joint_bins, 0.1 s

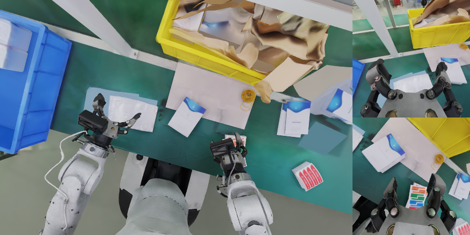R joints -103 -60 71 -140 -81 -2 67, 320 -132 142, 62 29 -73, 58 -80 17, 82. L joints 128 -78 -93 -136 79 -3 -16, 349 237 207, 94 -16 -29, -17 -98 -1, 120. Camera 408 65 782, -10 -1 -100, 28 -96 -1

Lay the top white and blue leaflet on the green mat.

142 122 116 133 128 124 146 147 128 128 128 128 128 128 128 255
